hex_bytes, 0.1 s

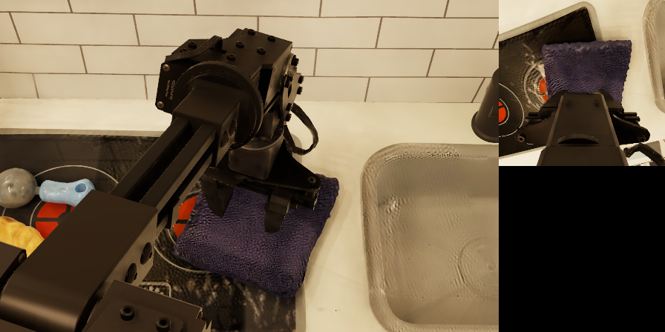R 0 518 303, -3 100 -3, 94 2 -34, 36. Camera 564, 0 84 55, 100 0 0

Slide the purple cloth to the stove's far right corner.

8008008008008008005FE
